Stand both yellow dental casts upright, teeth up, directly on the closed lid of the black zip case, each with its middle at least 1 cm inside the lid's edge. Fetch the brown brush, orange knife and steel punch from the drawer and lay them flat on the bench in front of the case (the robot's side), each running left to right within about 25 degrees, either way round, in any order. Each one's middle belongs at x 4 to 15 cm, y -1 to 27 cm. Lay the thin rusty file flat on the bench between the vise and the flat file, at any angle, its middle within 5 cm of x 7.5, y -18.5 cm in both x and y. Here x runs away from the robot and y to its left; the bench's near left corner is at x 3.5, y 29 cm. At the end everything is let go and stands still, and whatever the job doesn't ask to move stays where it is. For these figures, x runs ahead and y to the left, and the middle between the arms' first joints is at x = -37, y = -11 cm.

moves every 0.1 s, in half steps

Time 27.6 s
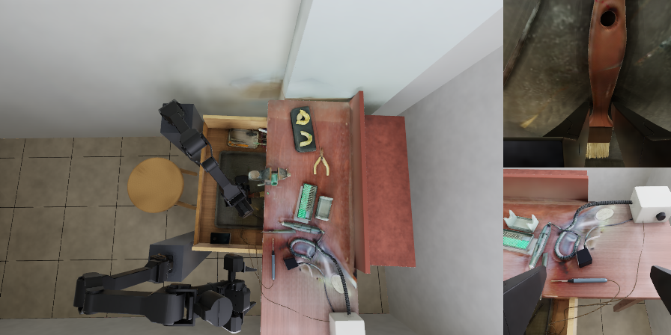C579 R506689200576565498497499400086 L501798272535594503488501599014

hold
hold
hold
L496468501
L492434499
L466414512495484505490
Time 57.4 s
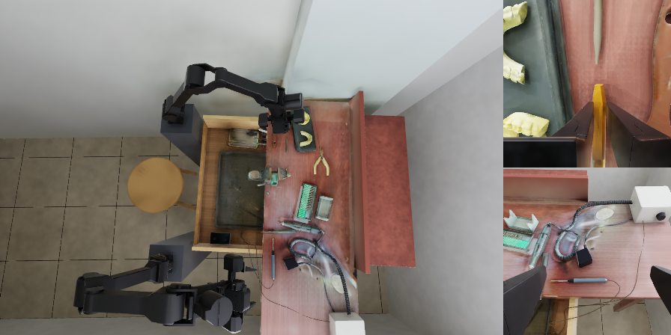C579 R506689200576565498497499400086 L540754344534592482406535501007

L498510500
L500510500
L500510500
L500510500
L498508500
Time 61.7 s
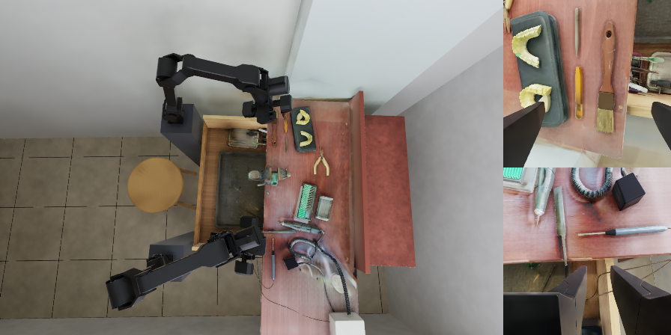C579 R507733226547588487489491401019 L524730346535592482406535500085

R454634577477506520500
R467580542484504511500
R487532516492502503500
R498504502
hold
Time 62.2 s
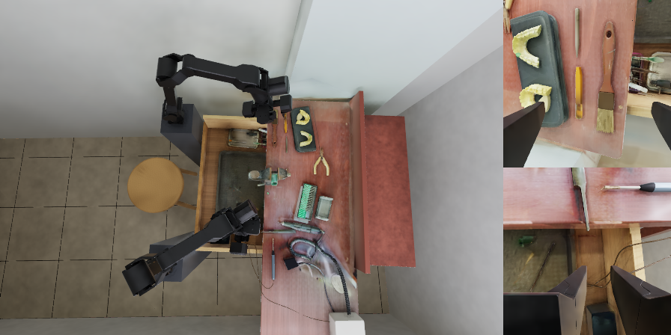C579 R501748234540589477488480403019 L524730346535592482406535500085

hold
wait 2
R503512508504502499500
R509544527512510500500
R510590549520520501500
R505626566527528504500
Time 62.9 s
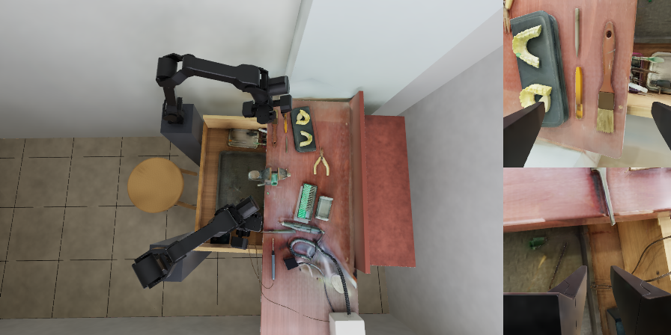C579 R503759240539590481479489403019 L524730346535592482406535500085

R496648572531534505500
R485652565532536507500
R475642553530532507500
R472614539523526506500
R479572522513518504500
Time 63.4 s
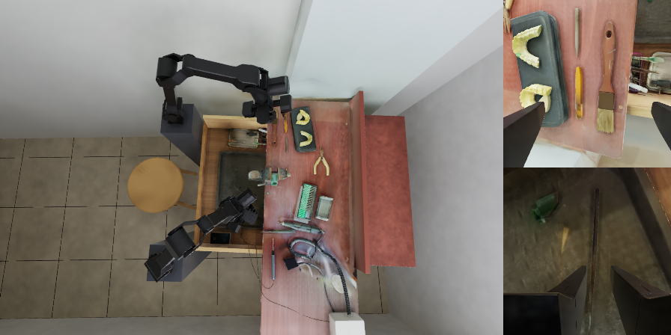C579 R497792252531595492453508412019 L524730346535592482406535500085

R489530508504508501500
R496506503
hold
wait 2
R500504500
R502508500
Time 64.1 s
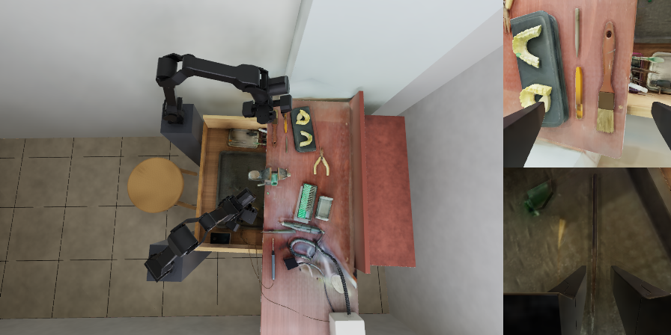C579 R497794253531595492451509413019 L524730346535592482406535500085

R504510499500498500500
R504510501
R502506500
R502506500500498500500
R504508499
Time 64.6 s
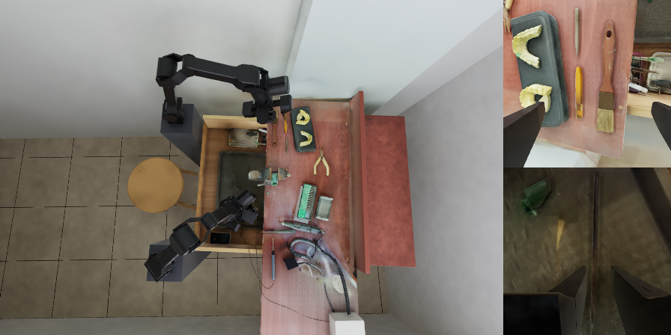C579 R497796253531595493452509413019 L524730346535592482406535500085

R506508501500498500500
R506508501500498500500
R502506502
R502506500
R504506499
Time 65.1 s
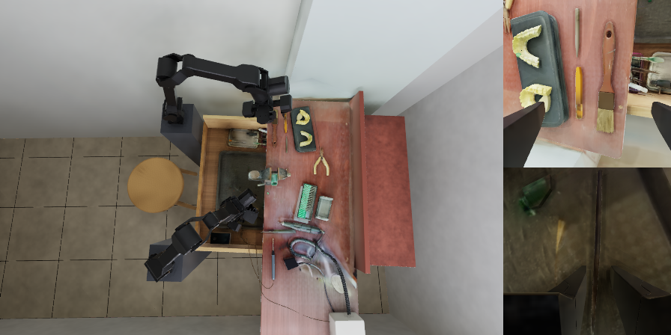C579 R498798253531595493453509412019 L524730346535592482406535500085

R504508499
R504510501
R500500500
R500500500
R500502498
hold
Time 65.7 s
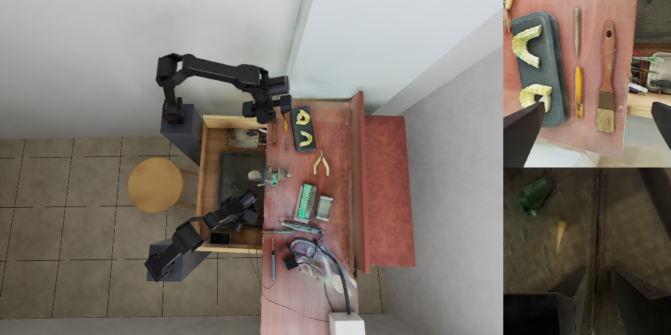C579 R499798253531595493453509412020 L524730346535592482406535500085

R498502500500500500480
R498504500500500500480
R498502500500500500493
R500500500
hold
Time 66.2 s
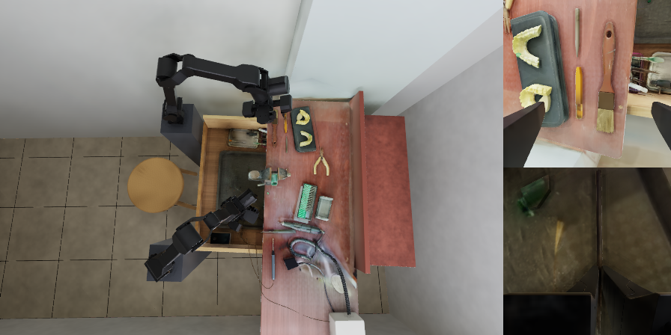C579 R499798253531595493453509412002 L524730346535592482406535500085

hold
R488468500
R476434502
R474426502501484506498
R480434501502468510498
R484440501502460512498
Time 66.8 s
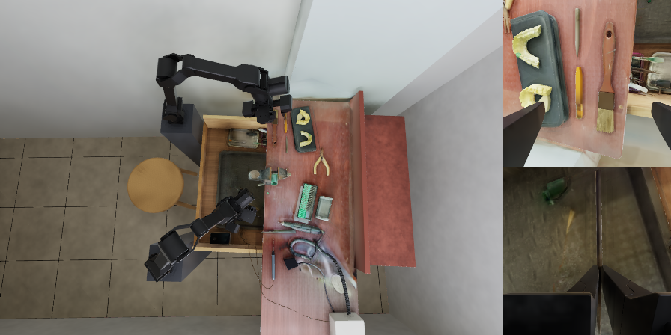C579 R494784254527596498466508406002 L524730346535592482406535500085

R485440505502460512498
R488438502502462512498
R492438501504460511498
R494438499504460511498
R496440499502460512498
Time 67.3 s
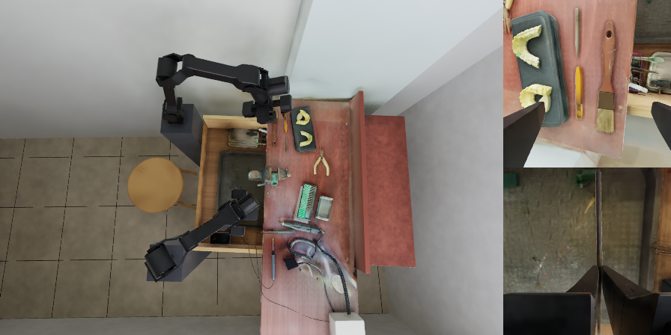C579 R492769254514599509497510400002 L524730346535592482406535500085

R498438498502460512498
R501438496502462512498
R504436497502460512498
R506438497502460512498
R507438495502460512498
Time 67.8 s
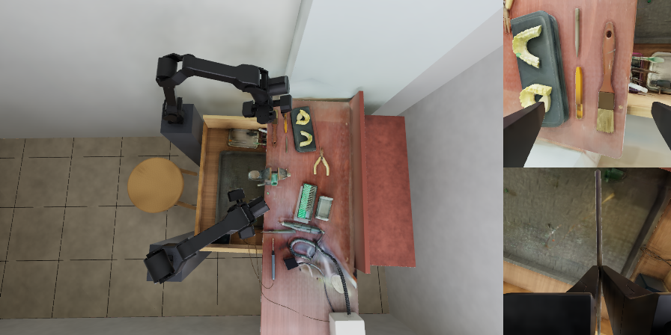C579 R493756254500599514527514405002 L524730346535592482406535500085

R509440492502462512498
R505464495501478506498
R502486498502492502498
hold
hold
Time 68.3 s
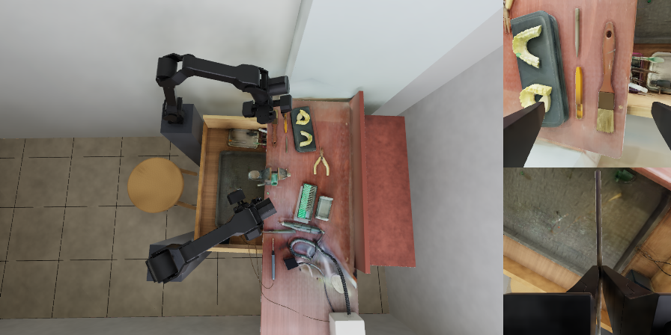C579 R494748254492598516541518411002 L524730346535592482406535500085

hold
hold
R517502503501496496498
R559506514506486487498
R611512522512474474498
R646516524514466465498
